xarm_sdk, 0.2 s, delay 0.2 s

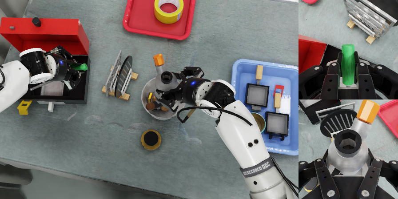R 480 -23 206, 32 64 -70, 90 -44 0, 65. L 488 253 164, 41 -25 -88, -82 -53 -24, 20. Camera 156 -42 1052, 30 6 -95, 21 -98 0
right.set_servo_cartesian([479.9, -23.1, 205.8, 179.9, -45.9, 63.9])
right.set_gripper_position(623)
left.set_servo_cartesian([488.2, 252.7, 163.5, -164.9, -25.0, -63.5])
left.set_gripper_position(194)

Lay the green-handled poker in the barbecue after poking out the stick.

right.set_servo_cartesian([479.8, -23.0, 205.7, 180.0, -45.9, 63.9])
right.set_gripper_position(230)
left.set_servo_cartesian([490.9, 298.1, 91.8, -163.8, -11.8, -62.4])
left.set_gripper_position(0)
